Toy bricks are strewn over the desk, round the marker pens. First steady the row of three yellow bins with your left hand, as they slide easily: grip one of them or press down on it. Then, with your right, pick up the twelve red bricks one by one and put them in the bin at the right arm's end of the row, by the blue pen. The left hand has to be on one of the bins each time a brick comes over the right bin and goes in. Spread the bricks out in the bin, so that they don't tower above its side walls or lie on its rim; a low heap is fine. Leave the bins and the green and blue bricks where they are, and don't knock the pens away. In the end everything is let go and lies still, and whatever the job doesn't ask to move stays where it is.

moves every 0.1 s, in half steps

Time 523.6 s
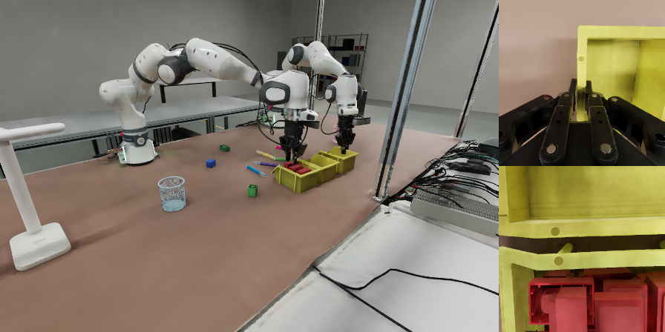C523 R547602504499600502560502420033e432507531 L619609548504599484421493439010e587501667

R463422497
R442406498
R400398497
R362398496
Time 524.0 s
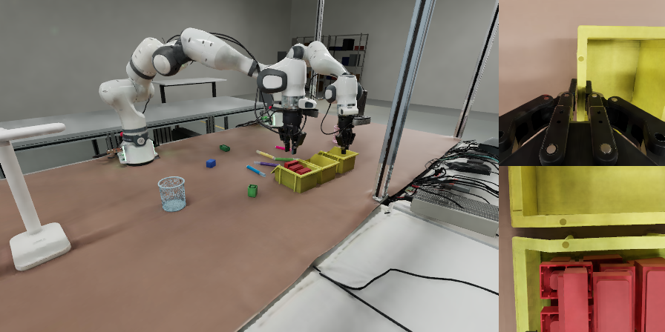C523 R543590503501600500560500420033e427498531 L619609548504599484421493439010e587501667

R331406496499500504540
R313414495499500503540
R314426497496500501540
R319436500496500501538
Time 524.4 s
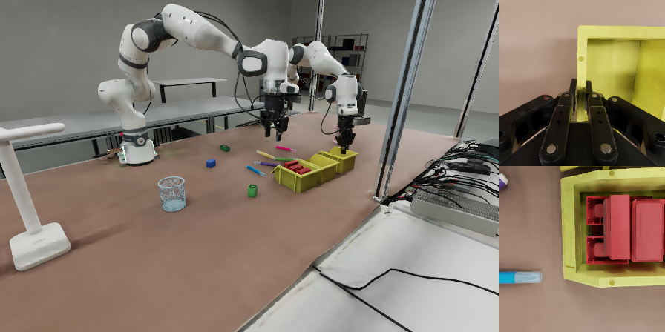C523 R523576502500600502561502421066e412479533 L619609548504599484421493439010e587501667

R335448503496502499525
R352456504496502499513
R374464501
R391470500
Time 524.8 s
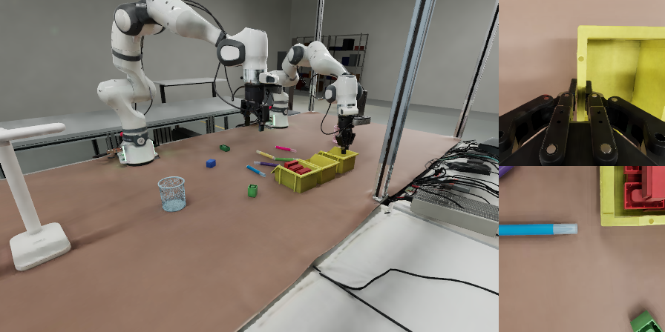C523 R505568502499600502561502421085e398467540 L619609548504599484421493439010e587501667

R422484498
R447494498
R468502498
R479506499
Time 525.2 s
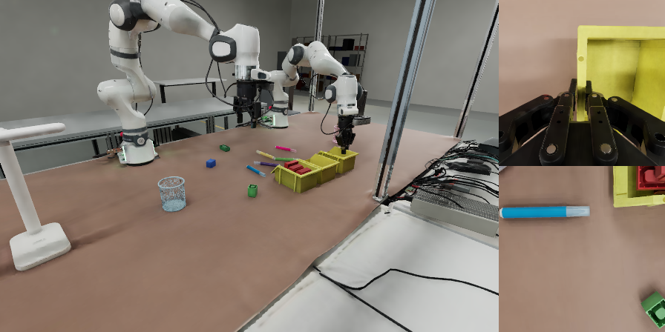C523 R500566502499600501561502421085e393464544 L619609548504599484421493439010e587501667

R482506497
R482504497
R485500499
R489496499
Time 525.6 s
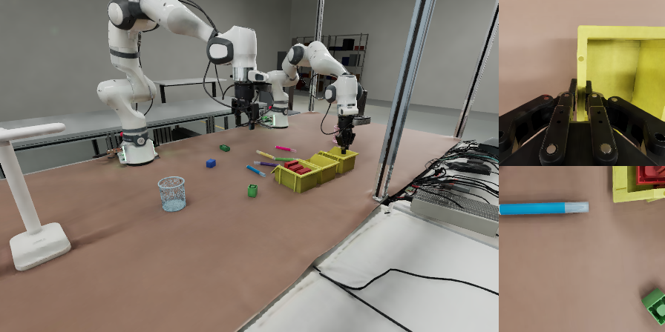C523 R498567502500600500560501420085e392463544 L619609548504599484421493439010e587501667

R496494501
hold
hold
R504502499
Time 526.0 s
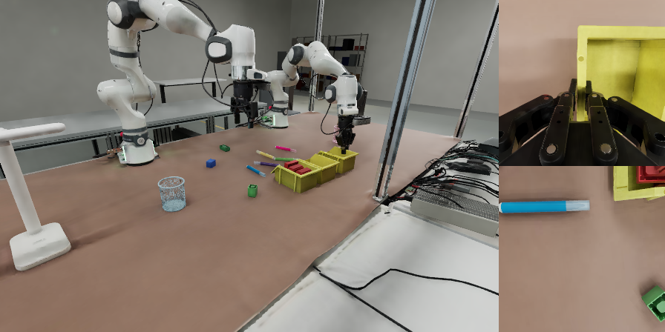C523 R497566502500600500560500420085e391462545 L619609548504599484421493439010e587501667

R504504499
R504504499
R504504499
R504504499
R504504499
R504504499
R504504499 L500500500500500500540
R504504499 L500498500500500500540
R504502499 L500496500500500500540
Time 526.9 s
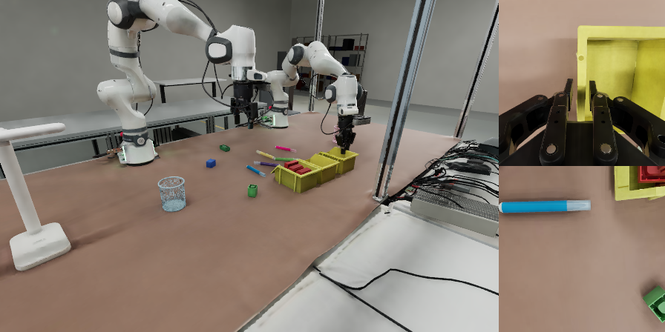C523 R497567502500600500560500420085e391462545 L619609548504599484421493439027e587501667

R503500497 L500496500500500500540
R503498497 L499478503501500502528
R503496497 L499462503503500501515
R503496497 L497430505
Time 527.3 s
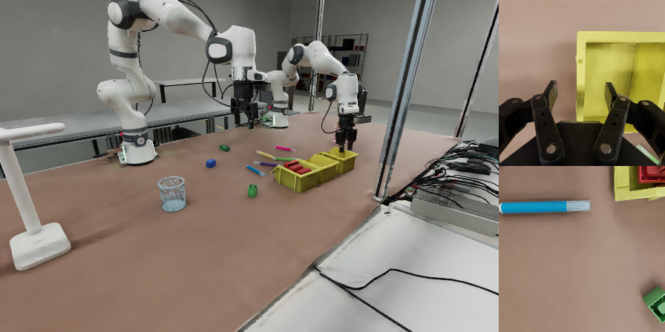C523 R497567502500600500560500420085e391462545 L619606547504598483421493439061e587500667

L496402508
L494374533507500502500
L493358557512500505500
L491364595516500505525
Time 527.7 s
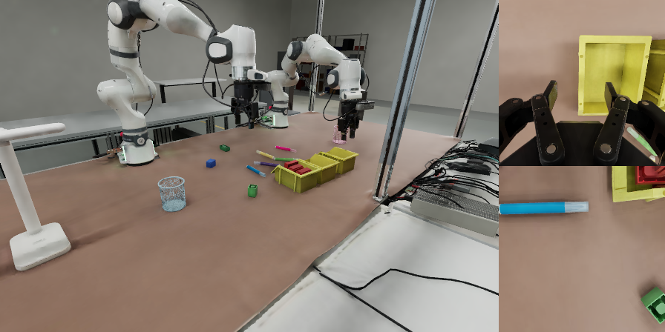C523 R497567502500600500560500420085e391463545 L620589549505599486421495439061e585493671

L490376625517500507525
L489402640518500509525
L485422648516500510513
L484438638515500508500
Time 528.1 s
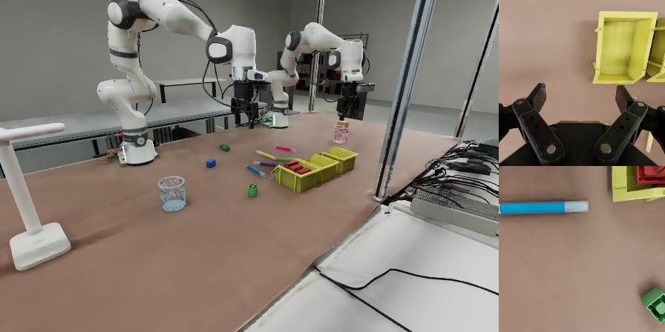C523 R497567502500600500560500420085e391463545 L621572564503600494421499439085e584480681

L480448626513500506500
L480460607511500507500
L480466593509500508500
L482482567506500506500
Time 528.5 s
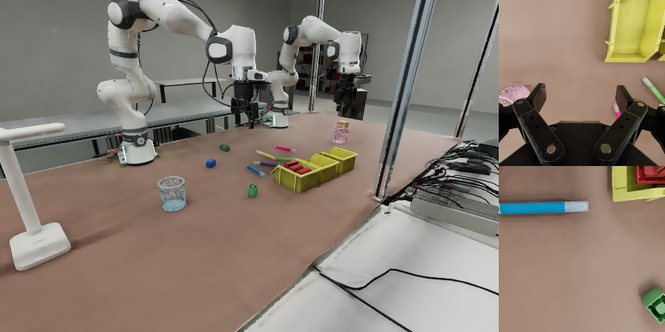C523 R497567502500600500560500420085e391463545 L620564577502600499421501439085e581472690

L486494547504500505500
L486502530
L486508521
L487508519
